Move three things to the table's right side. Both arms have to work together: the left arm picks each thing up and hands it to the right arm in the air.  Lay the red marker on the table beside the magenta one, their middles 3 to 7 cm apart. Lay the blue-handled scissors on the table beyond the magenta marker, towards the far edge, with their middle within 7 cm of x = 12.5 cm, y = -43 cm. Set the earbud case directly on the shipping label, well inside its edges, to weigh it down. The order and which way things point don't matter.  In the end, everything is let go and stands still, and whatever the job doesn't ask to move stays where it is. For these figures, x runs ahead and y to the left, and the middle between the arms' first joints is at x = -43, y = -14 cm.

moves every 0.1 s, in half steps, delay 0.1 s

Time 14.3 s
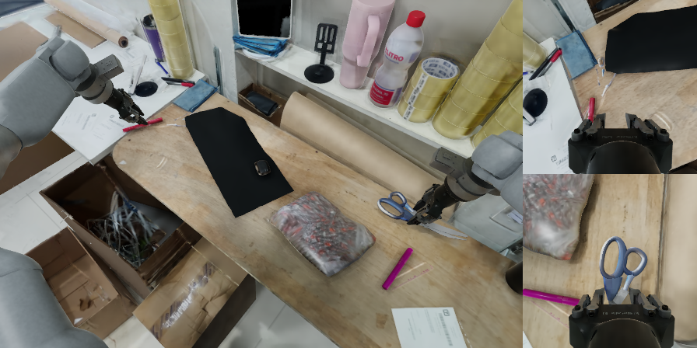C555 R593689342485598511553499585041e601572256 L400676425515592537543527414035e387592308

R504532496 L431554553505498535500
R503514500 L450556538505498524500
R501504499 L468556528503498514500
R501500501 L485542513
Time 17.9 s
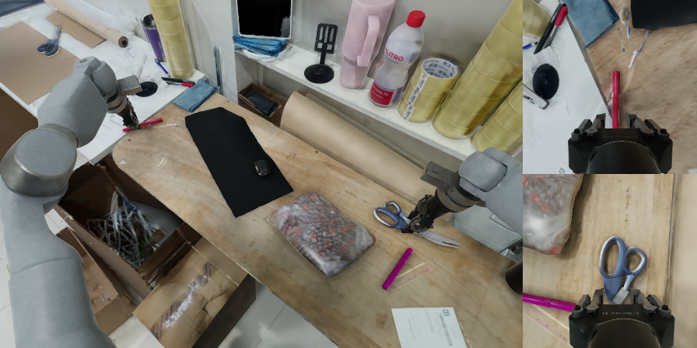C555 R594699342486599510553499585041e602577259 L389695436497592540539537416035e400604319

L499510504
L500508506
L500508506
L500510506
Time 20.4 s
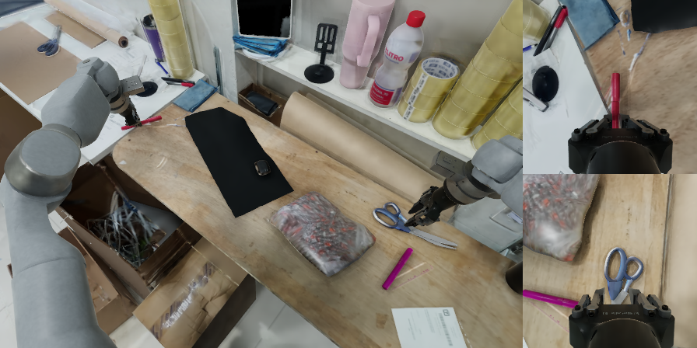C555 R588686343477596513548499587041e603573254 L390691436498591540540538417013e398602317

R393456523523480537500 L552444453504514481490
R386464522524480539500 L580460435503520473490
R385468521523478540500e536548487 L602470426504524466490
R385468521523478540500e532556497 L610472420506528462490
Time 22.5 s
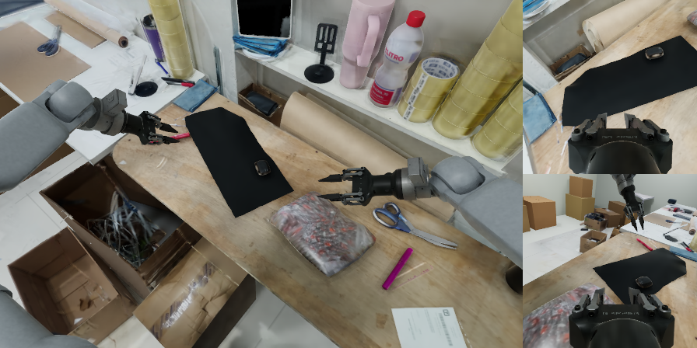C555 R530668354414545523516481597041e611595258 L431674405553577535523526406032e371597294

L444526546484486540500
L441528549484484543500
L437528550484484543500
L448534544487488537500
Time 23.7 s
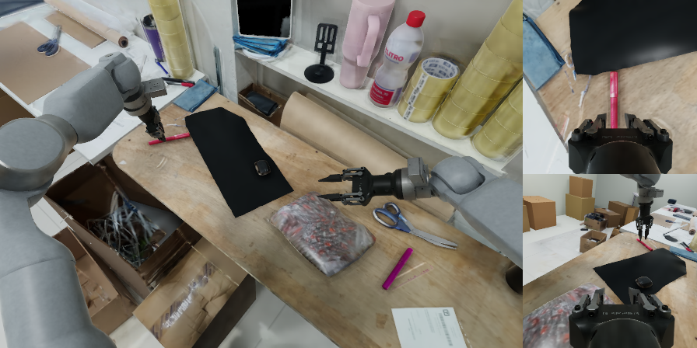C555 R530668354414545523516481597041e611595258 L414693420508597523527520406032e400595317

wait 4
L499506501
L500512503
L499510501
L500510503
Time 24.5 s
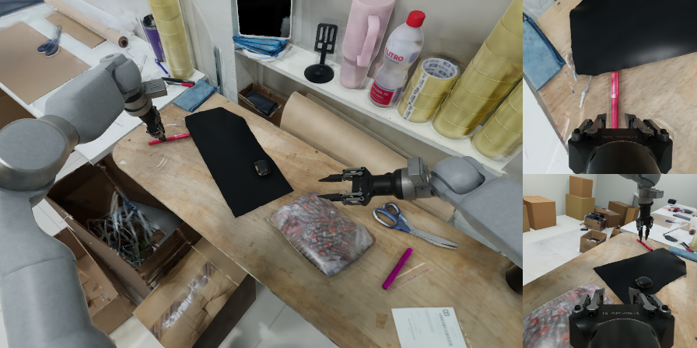C555 R530668354414545523516481597041e611595258 L415694421508597523527521406032e400596317

L499512504
L499512501
L499510501501500501500
L500510503
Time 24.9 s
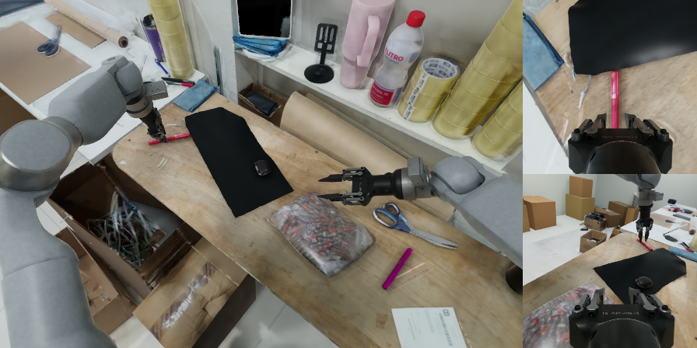C555 R530667354414545523516481597041e611595258 L414696422507597524527522406032e401597318

L501512499
L499510499
L500508503
L500510503
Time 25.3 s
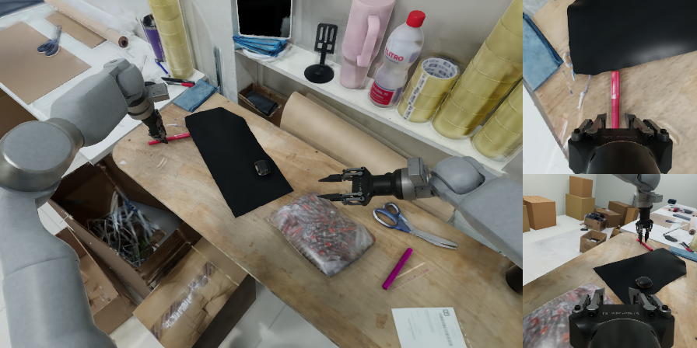C555 R530667354414545523516481597041e611595258 L415698422507597524527521406032e401598318

L500512503
L499512501
L500512500
L500500500
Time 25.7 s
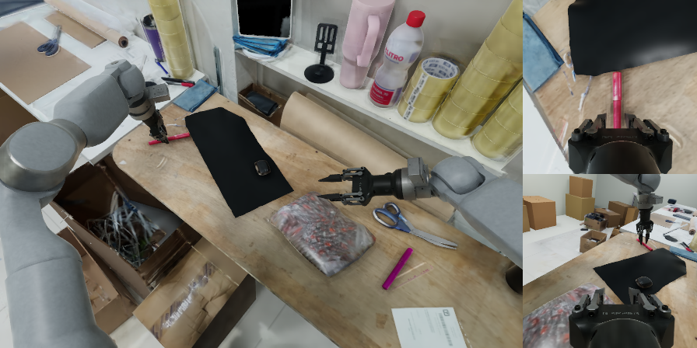C555 R530667354414545523516481597041e611595258 L415699423508597525527522406032e402599319

L500500500
hold
L496502499
hold
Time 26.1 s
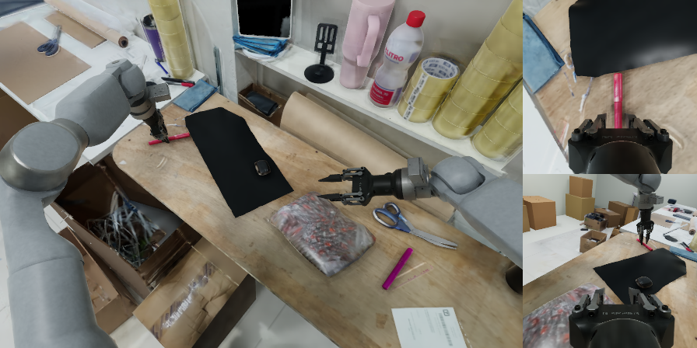C555 R530667354414545523516481597041e611595258 L415699423507597525527522406032e402599319

hold
L497504494500498500489
L495506490499498499489
L495508490499498499470
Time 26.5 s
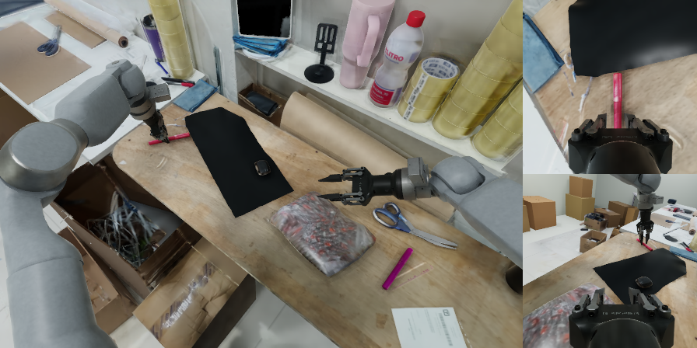C555 R530667354414545523516481597041e611595258 L415699422508597524528521406025e402599319

L496506493500498500475
L498504496499500501486
L498502496499500501488
L497502497500500500488
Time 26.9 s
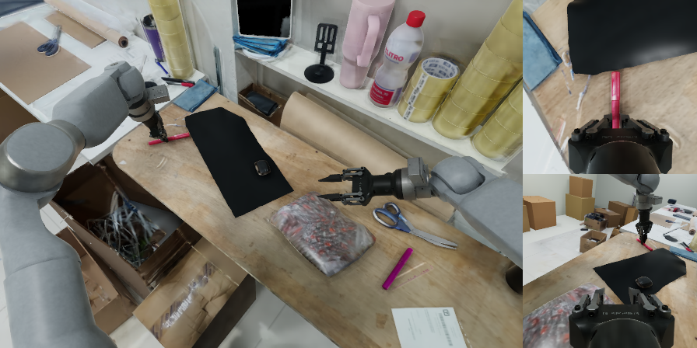C555 R530667354414545523516481597041e611595258 L415699422508597524528521407013e401599318

L497502497500500500488
L497502497
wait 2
R492498503497498503500 L499490499
R483494503496496507500 L498480496
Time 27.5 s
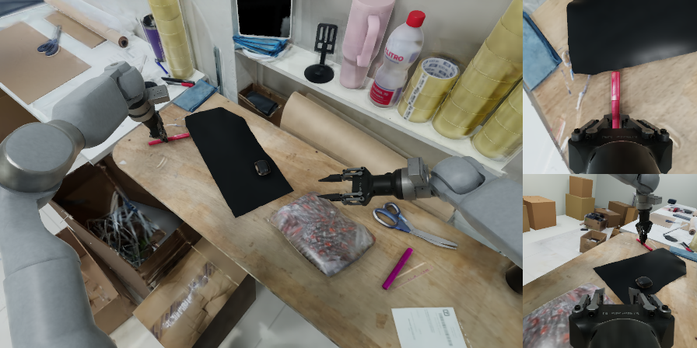C555 R529667354413545522515482597041e610596259 L415699421508597524528521406013e400597317

R462492508492492514500 L503452494
R445490509489488520500 L507432490501500496490
R426486515485484527500 L532428475502502483490
R416482520483482533500 L548436457503504473490
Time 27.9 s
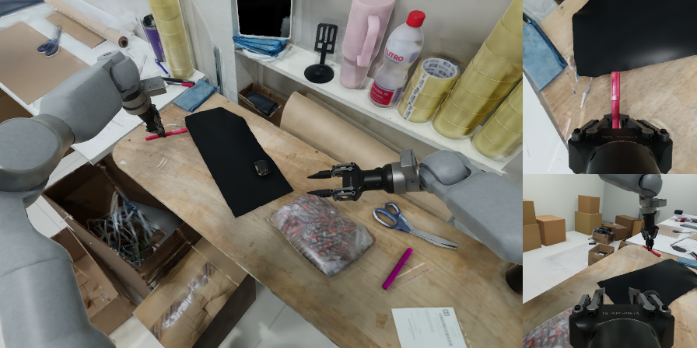C555 R519663355406532511509491599041e605603267 L416688419512596525529521407013e394593313

R421488520484484529500 L580448438506508462490
R431490518487486526500 L602454429508510453490
R452492516491490519500 L608460420507510449490
R469498512495496512500 L608460420507510449490
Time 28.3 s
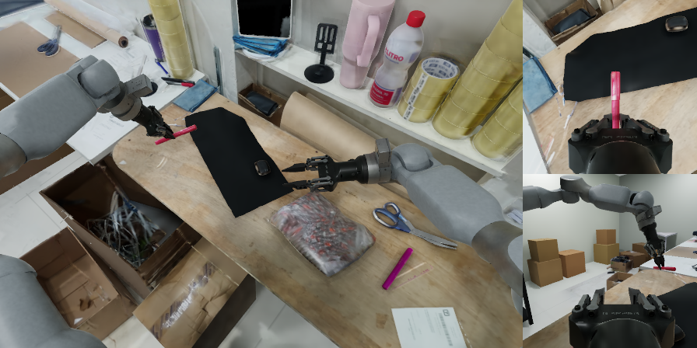C555 R504660358401515498498502600041e596614277 L432679405542587528531515406013e378593300

R488500508 L606456421508510450490
R496502502 L608454420508510450490
L605454420507510449490
L603454421507510452490
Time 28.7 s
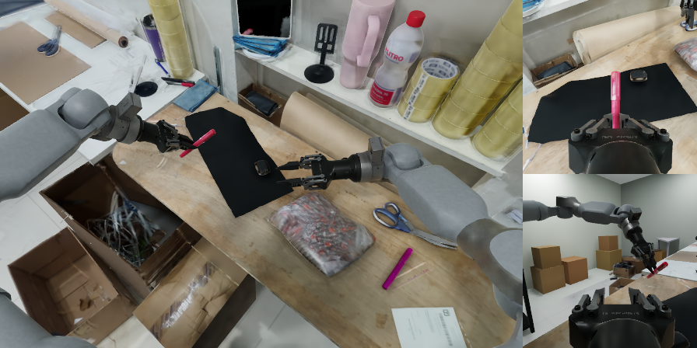C555 R503659359401513498498502600041e594617280 L453670389571564529530509405013e364603287

L601456422507510452490
L601456419508510450490
L595458419507508452490
L596458417505508450490
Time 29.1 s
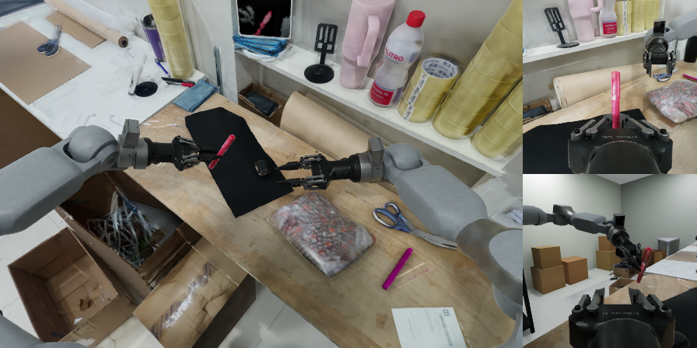C555 R503660359401512498498503600041e593617280 L473660374591533527527505404013e359610280

L591464423504508455490
L581472428504508460490
L559478448503506473490
L538488465501504482490
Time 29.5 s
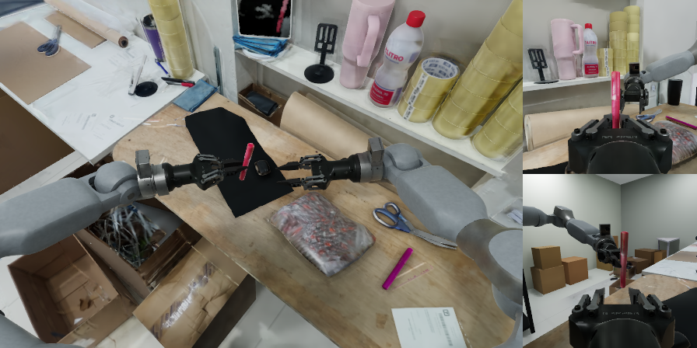C555 R503660359401512498498503600041e593617280 L489654360597505523523501403013e360612281

L517490488501502490490
L507500496
L500498503
L499496504
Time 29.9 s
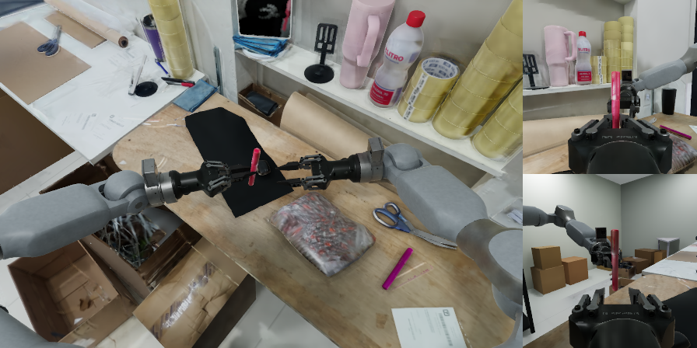C555 R503660359401512498498503600041e593617280 L491653359598500522522500402013e361611283

L499496504
L500496506
L500498503
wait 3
R486502500
R472504501
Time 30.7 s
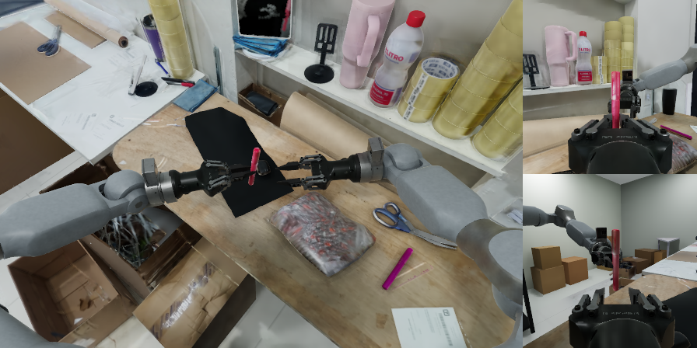C555 R502660359401512498499503600041e593617280 L491653359597500522522500402013e361611283

R445510498
R426514494
R430512490503498500500
R443510491
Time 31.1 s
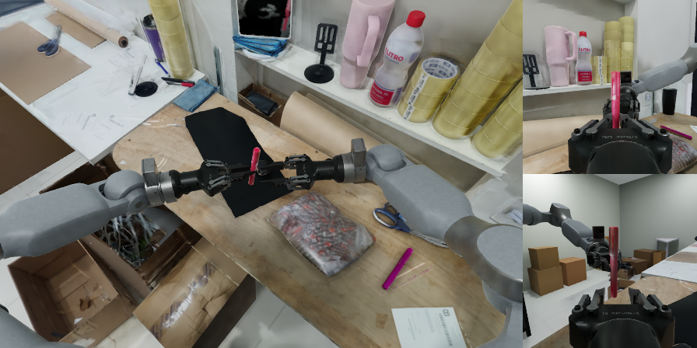C555 R490661359401512498499502600041e590617282 L491653359597500522522500402013e361611283

R466508496
R480506495
R493506499500500500460
R497504497500500500460
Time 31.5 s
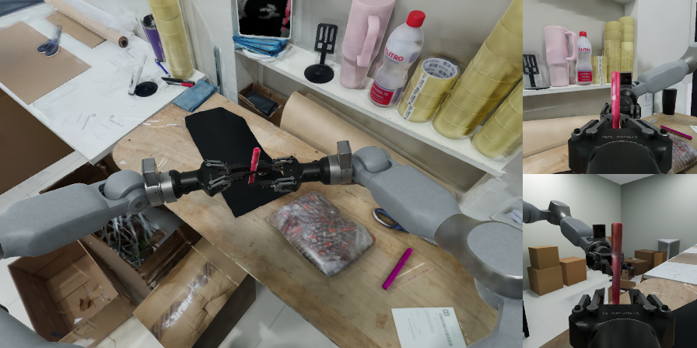C555 R485662359401512498498501600028e588617283 L491653359597500522522500402013e361611283

R499504499500500500472
R500502500501500499488
R500502500501500499488
R500502500500500500488
L500500500500500500524
L500500500500500500524
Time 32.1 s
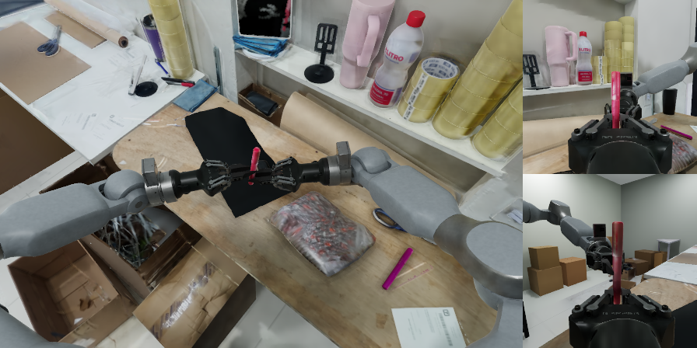C555 R485662359401512498498501600013e588617284 L491653359597500522522500403015e361611283

L500500500500500500520
L500500500500500500507
hold
hold
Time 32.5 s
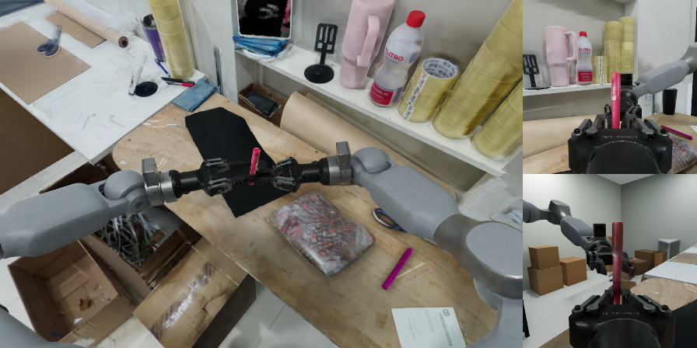C555 R485662359401512498498501600013e588617283 L491653359597500522522500403034e360612282

hold
R510500498 L489500498
R520498499500500497490 L477500495
R549500494504498490490 L456506497499498504540
R572500488509496484490 L443512502497498509540
R594504478516492474490 L454526526494496519537
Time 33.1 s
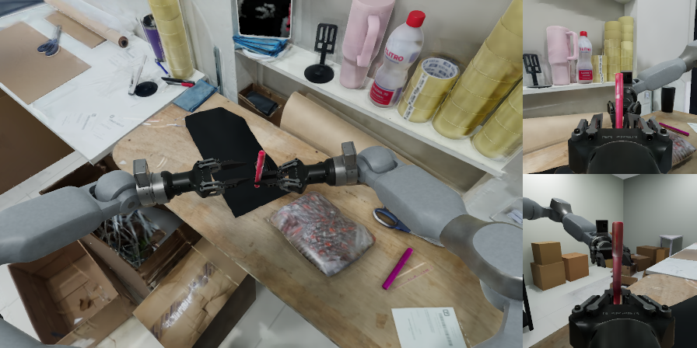C555 R493663357402518497496499600013e591613281 L483654358597503522522500403063e358613279

R602510467519490465490 L472540548490496529518
R608508464520488461490 L491550565486494539508
R609508459521488460490 L503560579483494544500
R606510460523488458490 L507558583485494546500
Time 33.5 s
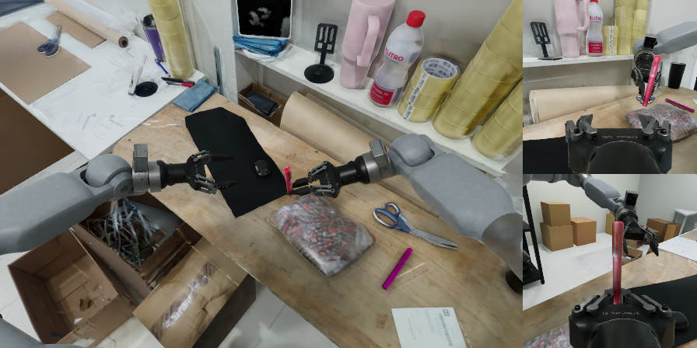C555 R515667349411545493485487598013e598600274 L481665369592532523526495403080e362609283

R606510457523486458490 L503560588485494546500
R605510458523486461490 L506562579484494540500
R605510458523488461490 L508564573488494536500
R606510457521488460490 L510568551491494524500
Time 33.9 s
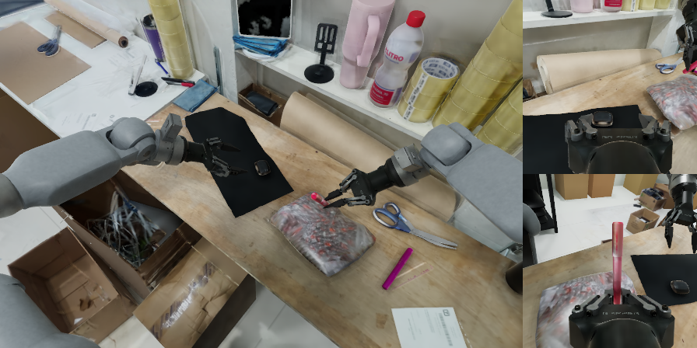C555 R537672341430571495471478593013e604587263 L484678384578559521530494405080e374600299

R603508454521486460490e530454430 L512564534495496514500
R602510455521486460490e534464425 L508550515497498506500
R599508456521488462490 L506530508
R599508456523488461490 L500516506
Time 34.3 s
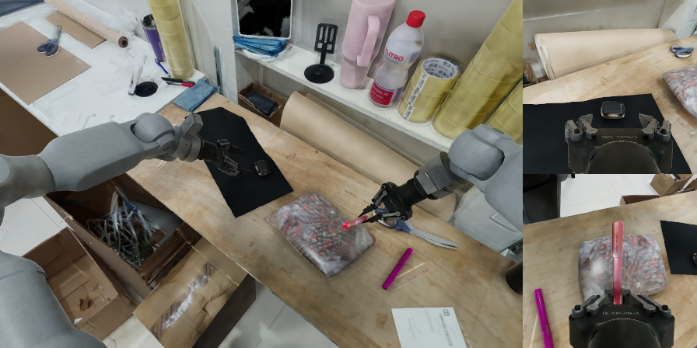C555 R560675333456590502454475585013e609578249 L486687388574564521532493406080e382599306

R600510454521488460490 L500506503
R599512453520486461490
R599512453521486462490e532500413
R597514454521488462490e535512410
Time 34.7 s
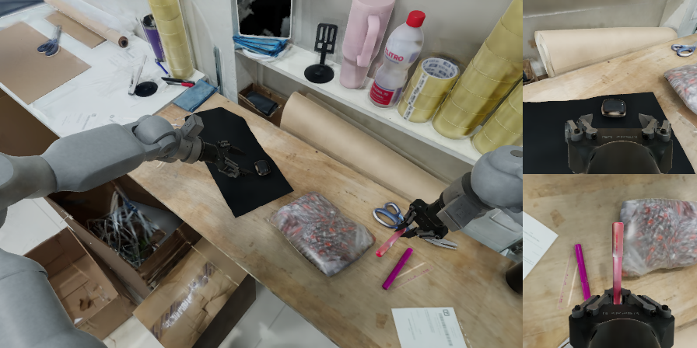C555 R584678325484598514439479576013e614574233 L486688388574564521532493406080e382599307

R590514453521488462490
R572526461517488470490
R553536467512492478490
R529548478507496487490
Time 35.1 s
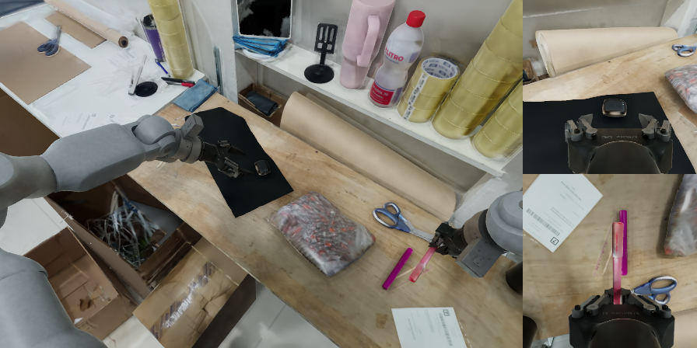C555 R601683318507596527429486569013e620578220 L486688388574564521532493406080e382599307

R508552488
R500542494
R500530494
R500514500
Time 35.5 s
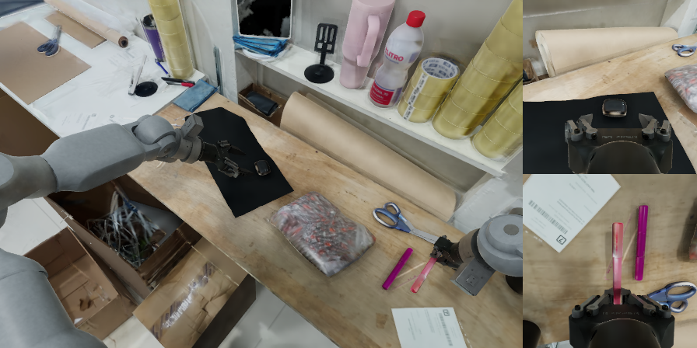C555 R602691316508596528428486568013e621581219 L486688388574564521532493406080e382599307

R499506499
hold
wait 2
R499508501 L509506503
R497518503501498499490 L514512505
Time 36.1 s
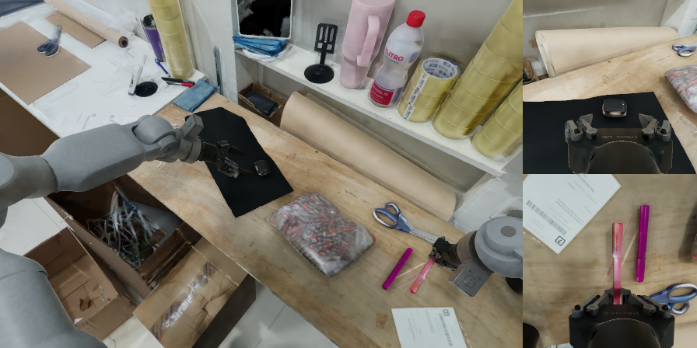C555 R602692317508596528428486568013e621581220 L487689389574564521532493406080e384600308

R496526504 L526524508499504501500
R494530503500496500490 L536532512
R497522500 L533530512
R501514499 L526526510500502500500
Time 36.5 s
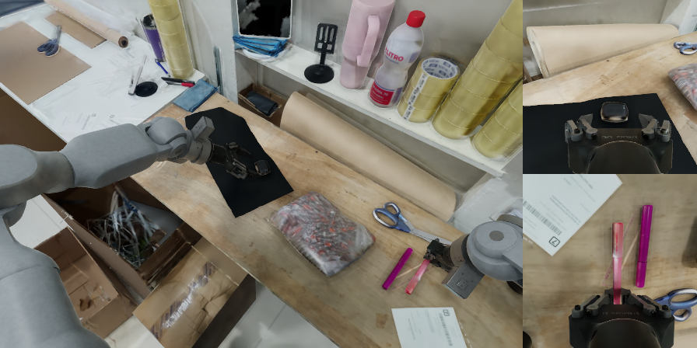C555 R601697317508595529426486566013e622582222 L493694390574565519531493405080e389601312

R501504501500502500522 L514516508
R501502501500502500522 L509508505
R501500501500500500518 L503502503500500500460
R500500500500500500505 L503500500500500500460
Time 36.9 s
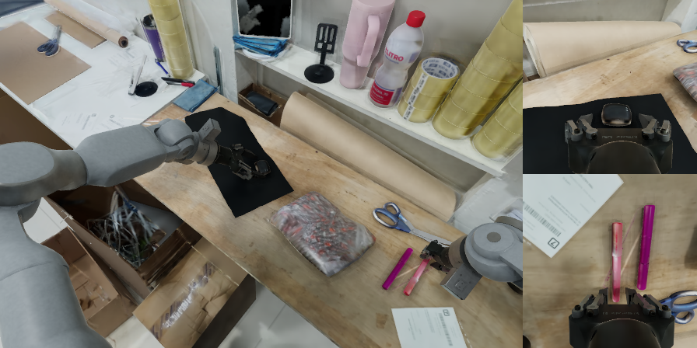C555 R601698317508595529427486566033e622583222 L496697391574565518530493405072e392602314

L500498500500500500460
L501500499500500500460
L501500499500500500460
L501500499500500500460
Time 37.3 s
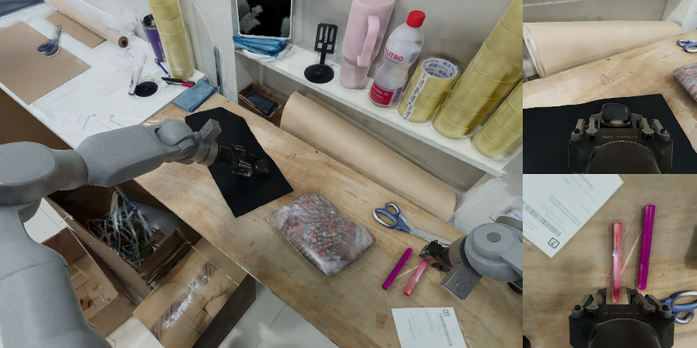C555 R601698317508595529427486566033e622583222 L496697391574565519530493405051e392602314

L501500499500500500460
R500488500
R500476497
R497450497502500504538
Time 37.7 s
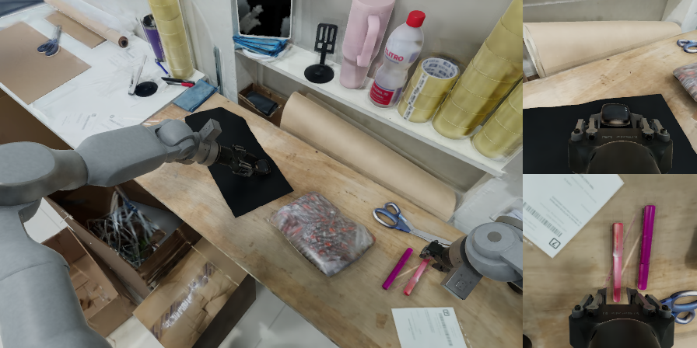C555 R602696317508596528427487567033e622582220 L496697391574565519530493405051e392602314

R491432497502502507538
R479430505505506515526 L493488499
R463438507507510525508 L489478498
R454454509507516534500 L483454492499500499490
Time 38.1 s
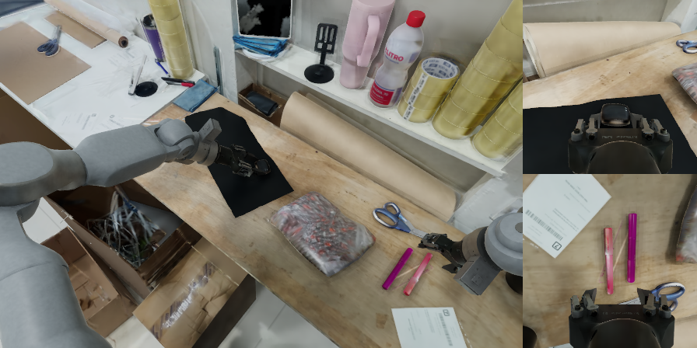C555 R596685316498596529432477570070e622582214 L495694391574564519530493405051e390601313

R447462516507520542500 L478440485497500497490
R444468516509522546500 L496432469488498489490
R445468515509522546500 L514436450480498481490
R442470512509520546500 L539442429471500473490
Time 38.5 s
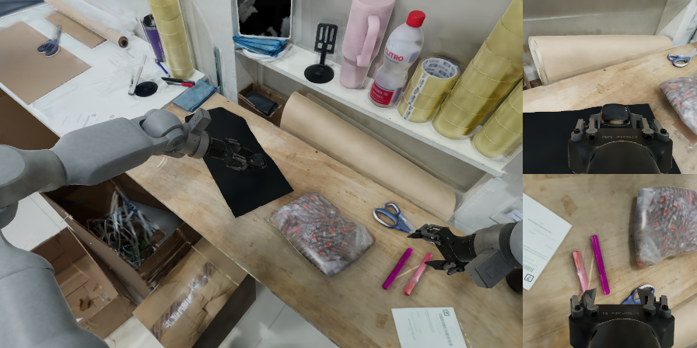C555 R584678318472589536454455577070e624587207 L494682385579560514530482406051e385600308

R442472515507520545500 L553446423465498467490
R442474512507522545500 L558452417462498467490
R441474511507520545500 L554456416462498467490
R437474506506520546500 L554452416462498467490
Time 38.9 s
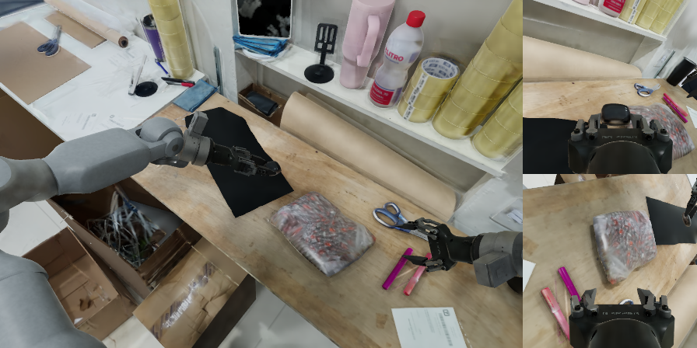C555 R572672321451574547484440578070e626595201 L505670369591541503525451416051e381603306

R438474508506520546500 L555454415461498466490
R437474506507520548500 L556452413461498466490
R438476508506520546500 L556454413462498467490
R438478505506520546500 L552454420465498470490
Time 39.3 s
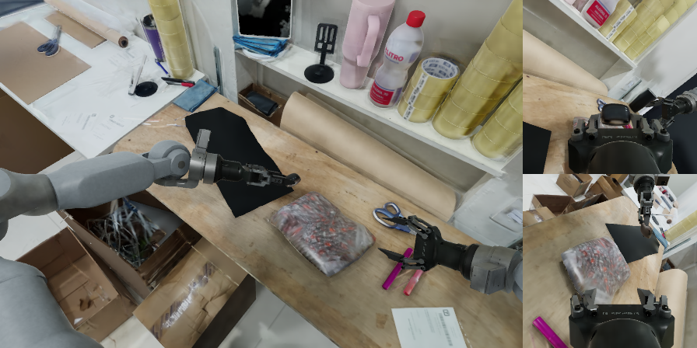C555 R559665324437551559518436575070e628603196 L517659353598517497511425435051e378607305

R436478504506518546500 L548458422466498471490
R435480502504518548500 L533472444478498480490
R434480504504518548500 L523484461485500486490
R434482501503518547500 L511490485493500493490
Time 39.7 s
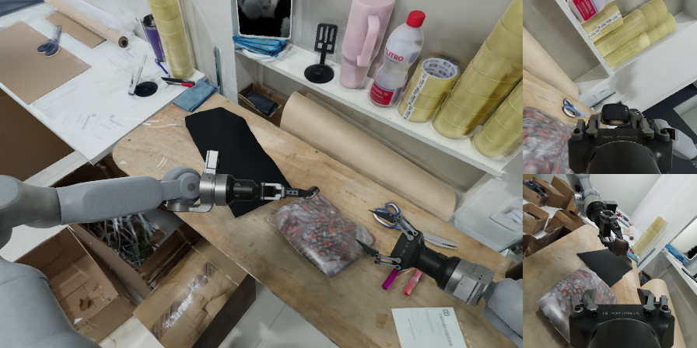C555 R547659327434524571551444566070e628606197 L524653342600501497499414449051e378610305

R432482499503518547500 L504498493
R435482499504516542500
R436486498503514541500
R452488499502508530500
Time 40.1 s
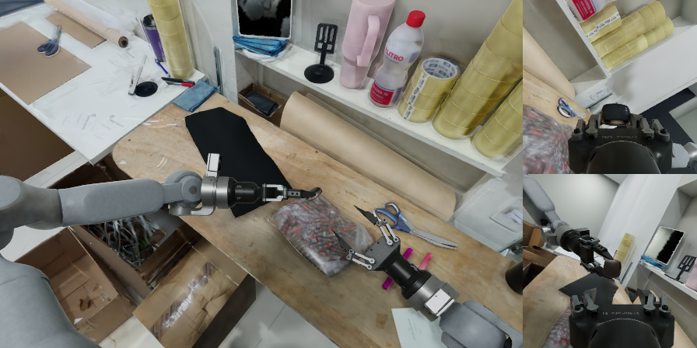C555 R536654329441500581575462554070e629606206 L525653341600500497499413450051e378611305

R463496496499504518500
R484496499500502508500
R490498496e500510500
Re501510493
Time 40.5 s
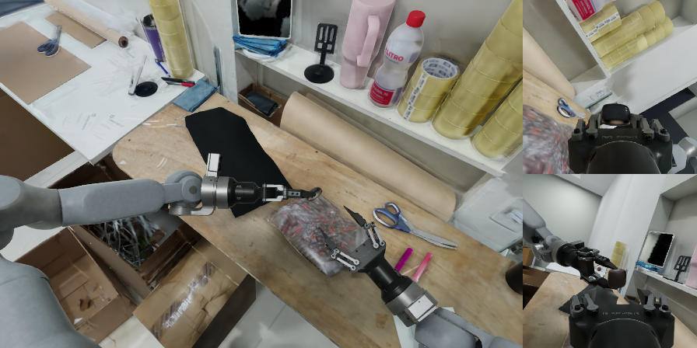C555 R531654328442496582578468554070e629607213 L525653341600500497498413450051e378611305

hold
hold
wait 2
R495498512
R487498523
